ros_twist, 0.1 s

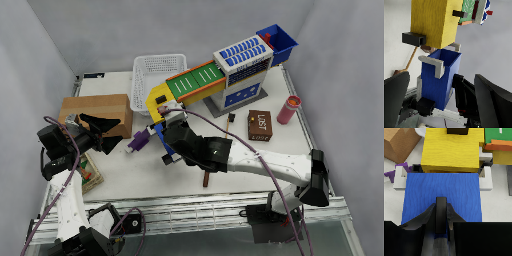R 248 54 275, 86 37 -36, 43 -90 9, 12. L 268 248 259, 75 -61 -26, 21 -16 96, 82. Camera -141 10 932, 51 -3 -86, -7 -100 -1

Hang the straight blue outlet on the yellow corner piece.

right_twist: {linear: {x: 0.001, y: 0.001, z: 0.007}, angular: {x: 0.00, y: 0.00, z: 0.00}}
right_gripper: {position: 0.000}
left_twist: {linear: {x: 0.000, y: 0.000, z: 0.000}, angular: {x: 0.00, y: 0.00, z: 0.00}}
left_gripper: {position: 0.083}
